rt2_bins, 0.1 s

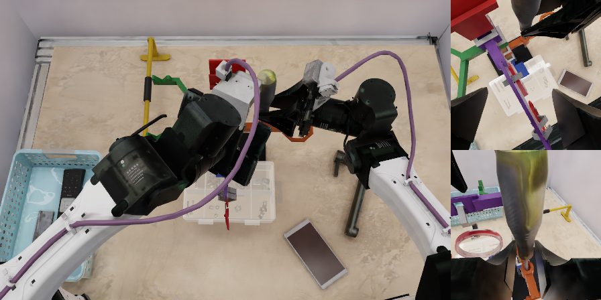R 380 -61 291, 28 96 -1, 96 -28 2, 25. L 286 8 343, 65 -39 -65, -51 -86 0, 88. Camera -7 1 983, 40 2 -92, 0 -100 -2

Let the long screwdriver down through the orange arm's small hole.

0 128 128 122 128 128 128 254 128 128 128 128 128 128 0
